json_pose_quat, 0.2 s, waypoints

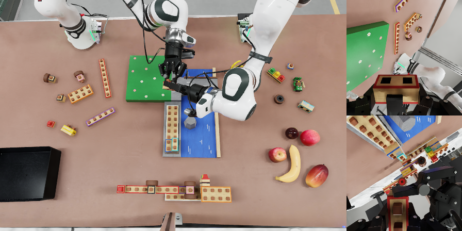R 431 10 249, 94 -11 -34, 26 85 46, 32. L 433 8 250, -50 -79 -35, 25 -52 82, 64. Camera 855 34 1047, -33 -1 -94, 0 100 -2
{"right": {"position": [0.431, 0.010, 0.249], "rotation": [0.565, 0.251, 0.778, 0.113], "gripper": 0.032}, "left": {"position": [0.433, 0.008, 0.250], "rotation": [0.491, 0.822, -0.020, -0.289], "gripper": 0.064}}

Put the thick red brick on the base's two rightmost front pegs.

{"right": {"rotation": [0.558, 0.251, 0.783, 0.116], "gripper": 0.000}, "left": {"rotation": [0.487, 0.824, -0.016, -0.291], "gripper": 0.024}}
